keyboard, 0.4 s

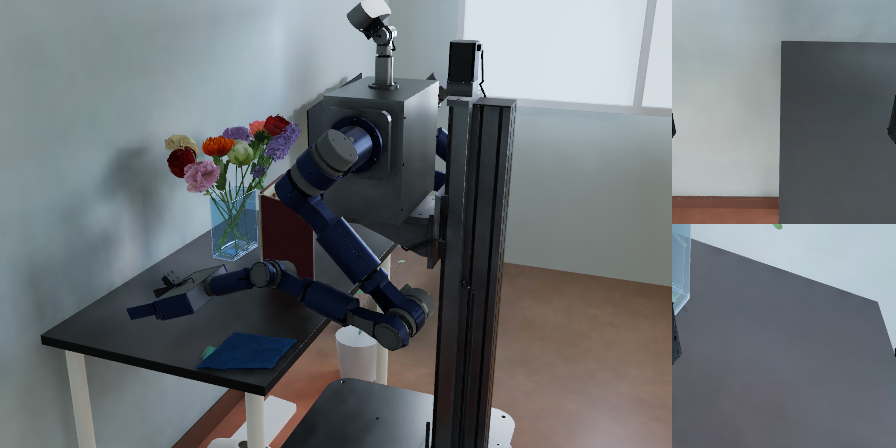R -109 697 2171, -86 36 36, 26 -29 92, 86. L -404 704 1432, -86 38 35, 38 -2 93, 86. Base. Camera 844, 0 34 94, 100 0 0

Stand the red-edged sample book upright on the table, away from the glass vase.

B 20 4 0.0
